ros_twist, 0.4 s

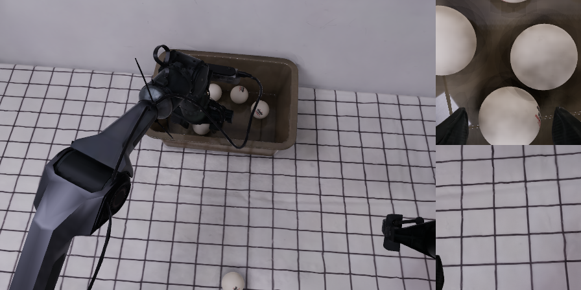R 274 -293 144, 49 1 -87, 1 -100 0, 100. L 504 95 35, 18 -7 -98, -12 -99 5, 55. Camera 2 8 815, 50 5 -86, 11 -99 0

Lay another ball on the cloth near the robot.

right_twist: {linear: {x: 0.000, y: 0.000, z: 0.000}, angular: {x: 0.00, y: 0.00, z: 0.00}}
right_gripper: {position: 0.100}
left_twist: {linear: {x: -0.001, y: -0.001, z: 0.002}, angular: {x: 0.00, y: 0.00, z: 0.00}}
left_gripper: {position: 0.042}
